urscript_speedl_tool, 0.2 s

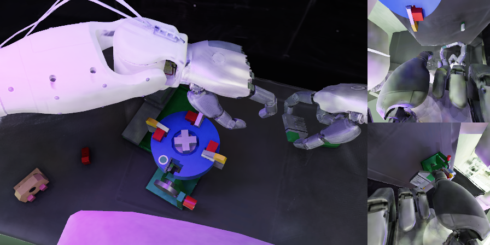R 229 575 234, -42 89 -15, 2 -16 -99, 57, tips -51 -60 202, -50 -129 203, -21 -75 99, -2 -79 92, 15 -87 82. L 118 494 221, 49 84 -26, 85 -39 34, 27, tips -46 79 197, -44 114 198, -20 75 102, 0 77 96, 19 83 84. Camera 796, 0 92 40, 100 0 0

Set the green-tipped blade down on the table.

speedl(in_tool([-0.028, 0.018, -0.047, -0.05, -0.19, 0.07]), a=5) # right
rq_move(218) # right
set_thumb([0.000, 0.000, 0.000]) # right
set_index([0.000, 0.000, 0.000]) # right
set_middle([0.000, 0.000, 0.000]) # right
set_ring([0.000, 0.000, 0.000]) # right
set_little([0.000, 0.000, 0.000]) # right
speedl(in_tool([0.000, 0.022, -0.003, -0.17, 0.01, 0.09]), a=5) # left
rq_move(178) # left
set_thumb([0.000, 0.000, 0.000]) # left
set_index([0.000, 0.000, 0.000]) # left
set_middle([0.000, 0.000, 0.000]) # left
set_ring([0.000, 0.000, 0.000]) # left
set_little([0.000, 0.000, 0.000]) # left
